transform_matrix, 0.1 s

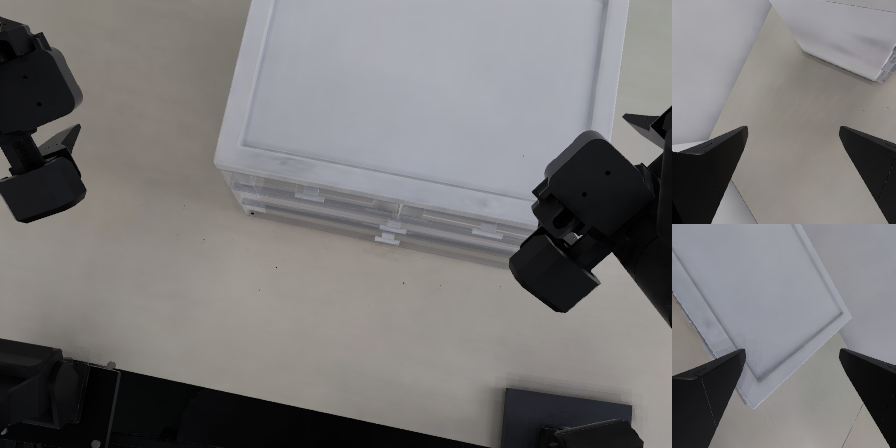R 256 -202 291, 64 19 -74, 69 -56 46, 86. L 270 264 275, 60 -10 -80, -74 -47 -49, 86. Camera 68 -18 869, 19 3 -98, 14 -99 0
right matrix: 0.330 0.691 0.644 0.256 0.806 -0.561 0.189 -0.202 0.491 0.457 -0.742 0.291; gripper: 0.086
left matrix: 0.322 -0.735 0.597 0.270 -0.878 -0.468 -0.102 0.264 0.354 -0.491 -0.796 0.275; gripper: 0.086

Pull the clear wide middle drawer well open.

right matrix: 0.254 0.740 0.622 0.246 0.868 -0.458 0.191 -0.192 0.426 0.492 -0.759 0.290
left matrix: 0.241 -0.781 0.576 0.259 -0.927 -0.362 -0.102 0.261 0.288 -0.509 -0.811 0.271
